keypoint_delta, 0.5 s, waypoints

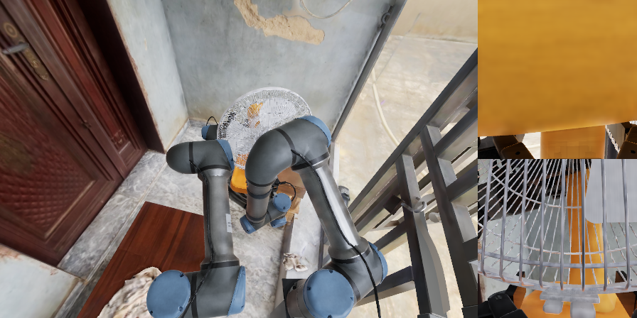R 105 939 724, -24 -11 96, 97 6 25, 82. L 130 805 863, 99 -15 -4, -5 -6 -100, 78. Camera 1153, 0 77 63, 100 0 0

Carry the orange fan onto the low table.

R480501497491497491488497501 L466498489506500517496498508
